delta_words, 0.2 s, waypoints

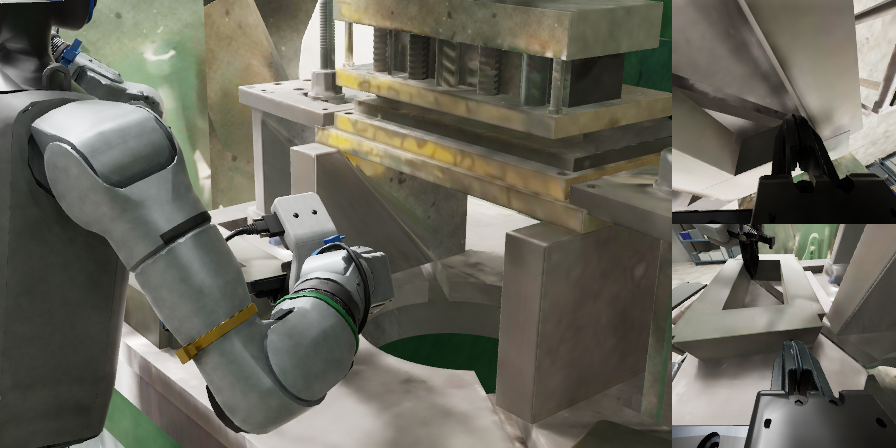R -63 390 912, -49 41 77, 85 2 53, 0. L -250 395 1047, -19 98 -5, -97 -20 -13, 0. Camera 421, 0 32 95, 100 0 0

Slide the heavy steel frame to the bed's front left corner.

R left 15 up 6 away 11 tipaway 2 ccw 2 L left 13 down 2 away 12 tipaway 1 ccw 2 tipleft 1
